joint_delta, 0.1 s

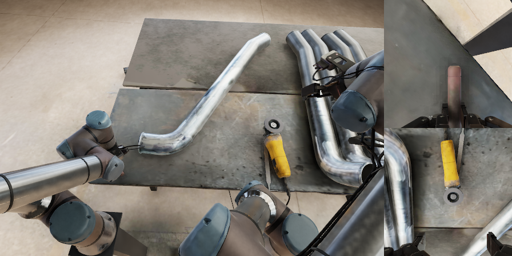R joints 46 -127 111 -95 -70 -40, 373 -403 428, 49 0 -87, 0 100 0, 88. L joints 61 -102 149 -130 -89 -77, 282 348 27, -9 7 -99, -74 66 12, 19. Camera -119 -11 924, 57 1 -82, 5 -100 2

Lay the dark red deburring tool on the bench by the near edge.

L501508505490500501481
